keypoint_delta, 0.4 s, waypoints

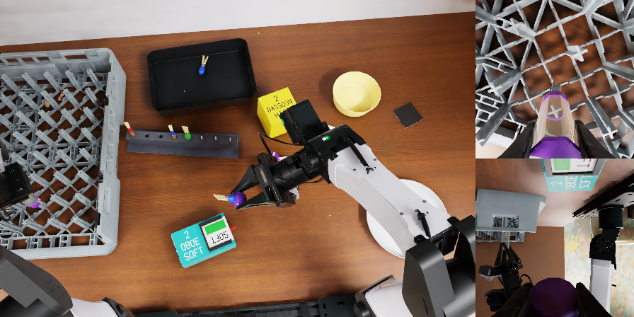R -5 735 202, -81 50 -29, 34 0 -94, 29. L -462 778 228, -10 97 20, 89 0 45, 26. Camera 915, -1 93 36, 100 1 0

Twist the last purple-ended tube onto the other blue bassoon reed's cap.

R501499497509501472489500527 L497452500475498496521498519
